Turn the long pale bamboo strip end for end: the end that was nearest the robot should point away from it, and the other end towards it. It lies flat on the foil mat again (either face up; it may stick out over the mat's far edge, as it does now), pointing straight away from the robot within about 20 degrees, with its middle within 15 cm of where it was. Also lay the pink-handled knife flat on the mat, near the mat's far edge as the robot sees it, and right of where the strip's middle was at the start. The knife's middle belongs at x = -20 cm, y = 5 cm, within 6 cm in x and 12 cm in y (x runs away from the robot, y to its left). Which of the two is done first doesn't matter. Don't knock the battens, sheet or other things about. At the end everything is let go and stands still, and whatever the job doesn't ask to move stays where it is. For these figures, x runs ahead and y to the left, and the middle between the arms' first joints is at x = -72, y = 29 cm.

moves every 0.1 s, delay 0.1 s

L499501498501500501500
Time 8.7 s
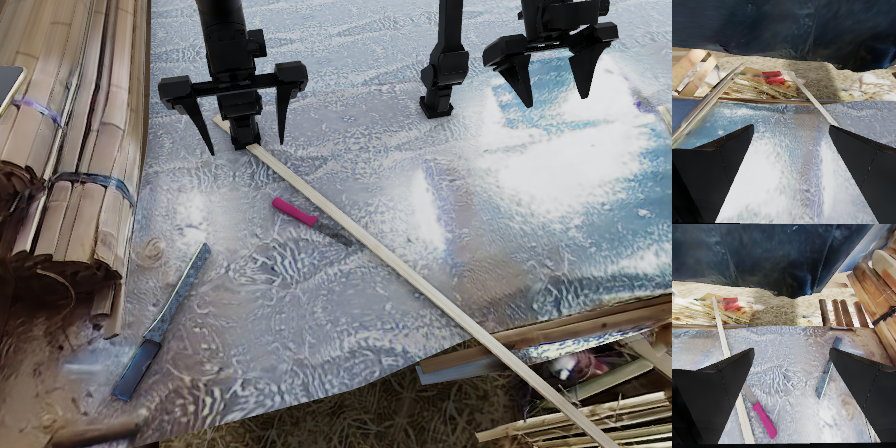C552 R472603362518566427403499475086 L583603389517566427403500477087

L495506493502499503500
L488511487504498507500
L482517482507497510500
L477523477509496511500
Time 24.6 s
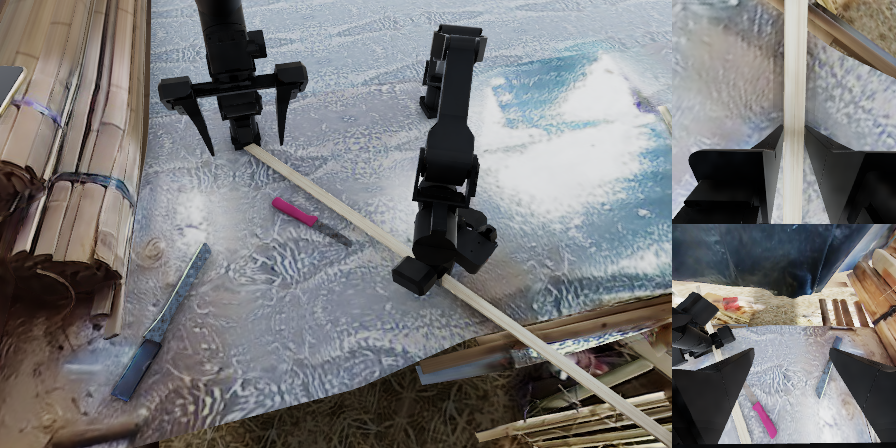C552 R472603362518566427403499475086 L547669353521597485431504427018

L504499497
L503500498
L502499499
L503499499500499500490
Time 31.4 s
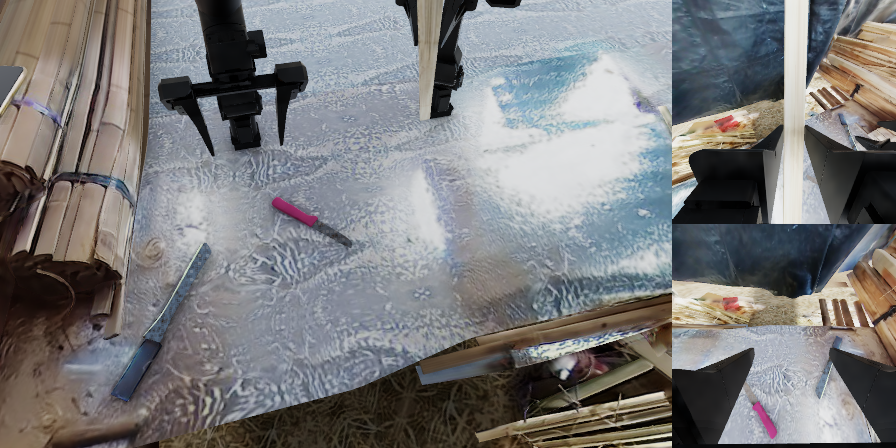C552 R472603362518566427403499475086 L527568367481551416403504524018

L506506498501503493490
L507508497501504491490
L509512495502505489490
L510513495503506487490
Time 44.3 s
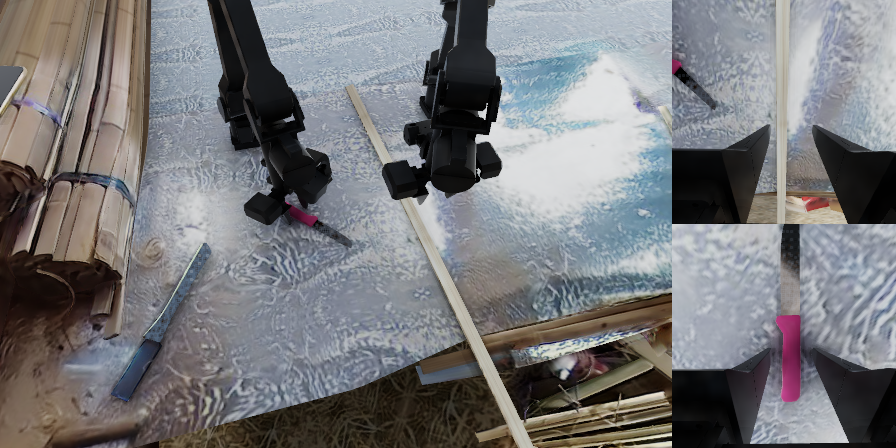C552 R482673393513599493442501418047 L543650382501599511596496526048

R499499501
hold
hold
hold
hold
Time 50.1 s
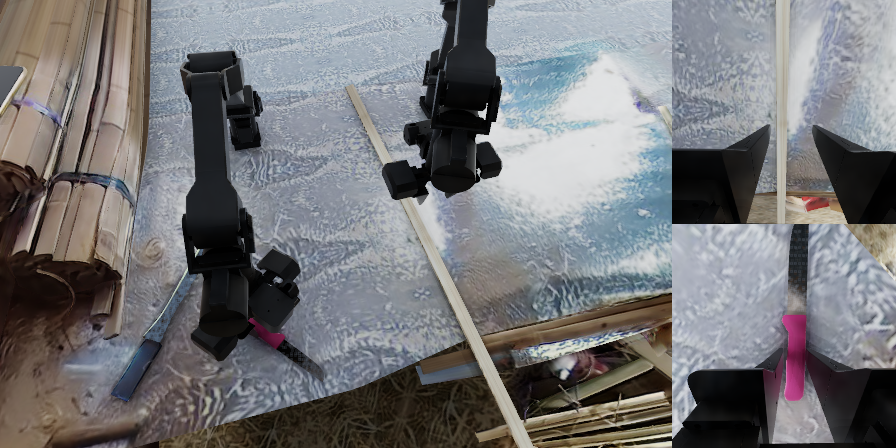C552 R471673332514599493443502418020 L543650382501599511596496526048

hold
R500500500
R500497500
R500497500500500500528
R500498500499500500528
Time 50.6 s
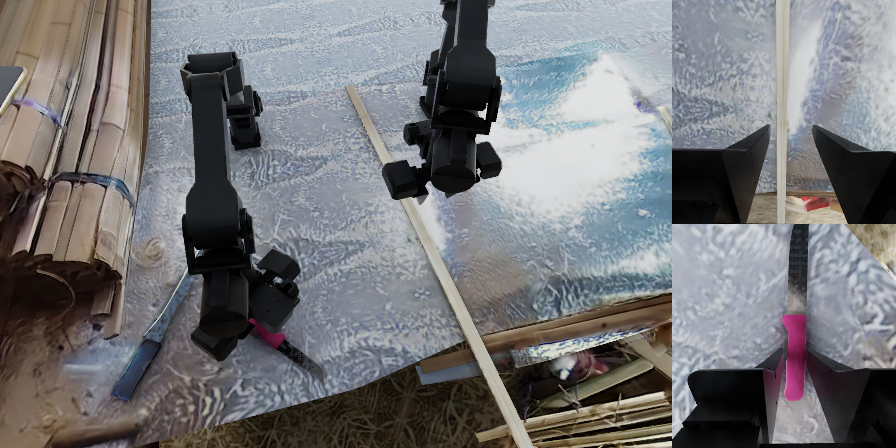C552 R471673332514599494443503418020 L543650382501599511596496526048

R500495499499500500526
R500492500
R500477502
R500465505
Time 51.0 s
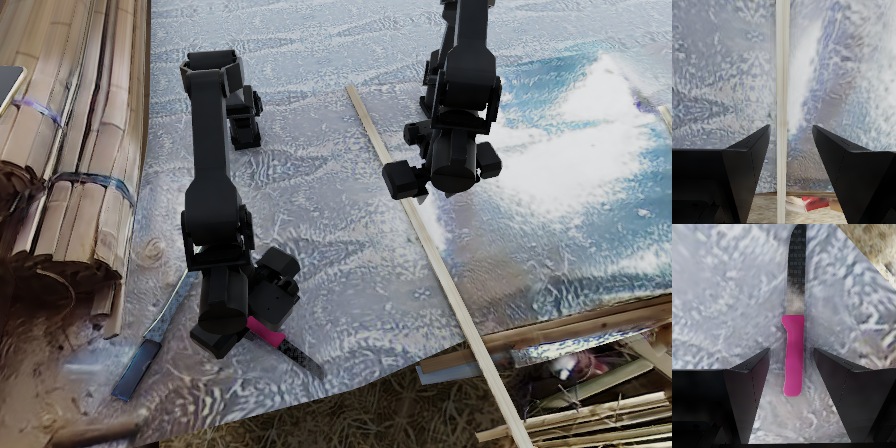C552 R471670332514599493443502418049 L543650382501599511596496526048

R498458510
R498460515
R498468516
R498475515
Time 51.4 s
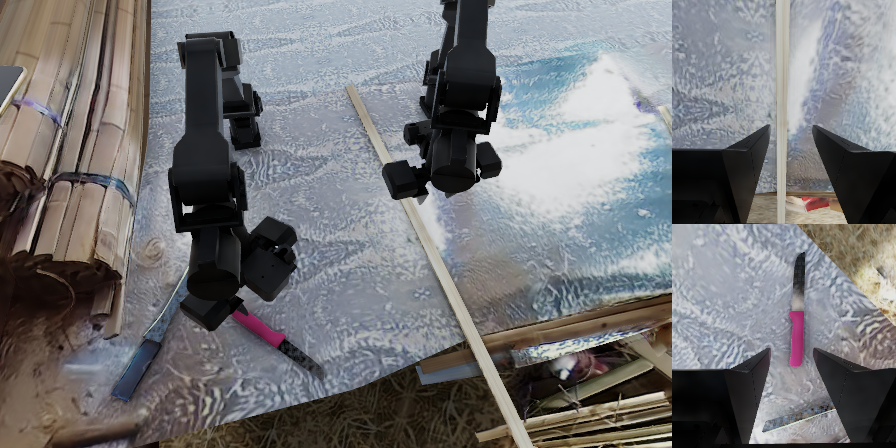C552 R470655336514599493443502418049 L543650382501599511596496526048

R498488509
R498496503
hold
hold
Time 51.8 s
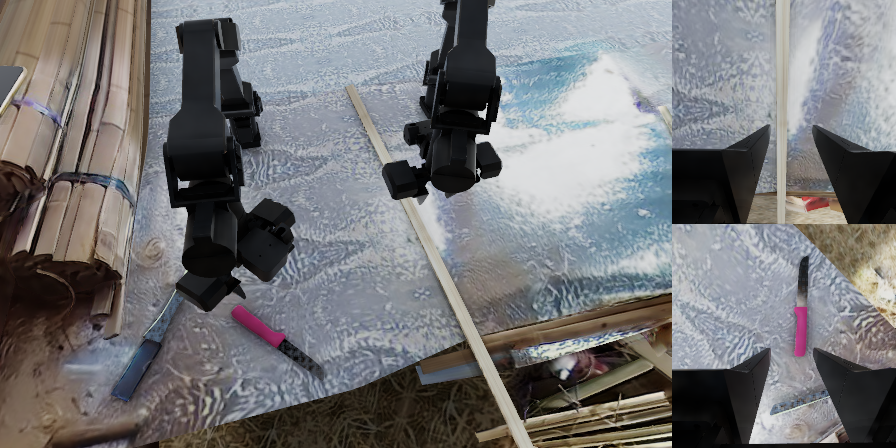C552 R470650339514599493443502418049 L543650382501599511596496526048

hold
hold
hold
hold
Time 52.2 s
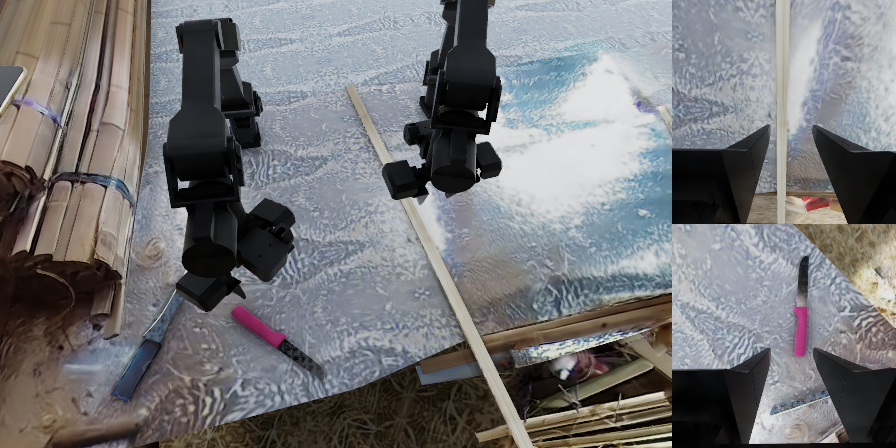C552 R470650339514599493443502418049 L543650382501599511596496526048

hold
hold
hold
hold
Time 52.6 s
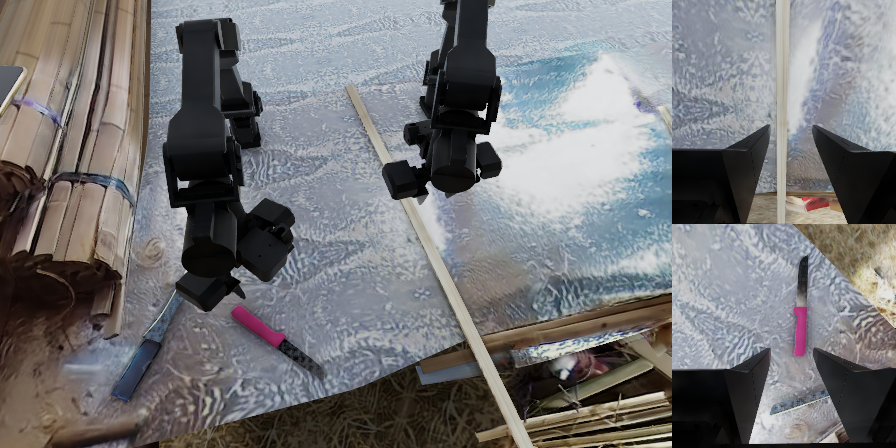C552 R470650339514599493443502418049 L543650382501599511596496526048

hold
hold
hold
hold
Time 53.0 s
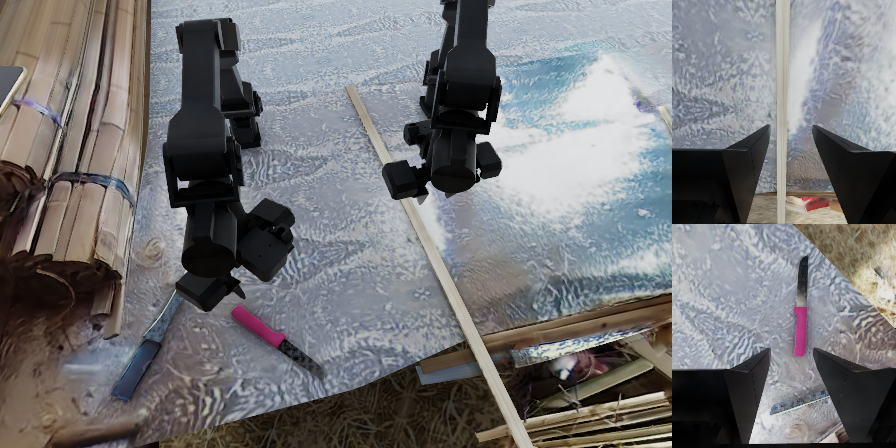C552 R470650339514599493443502418049 L543650382501599511596496526048

done
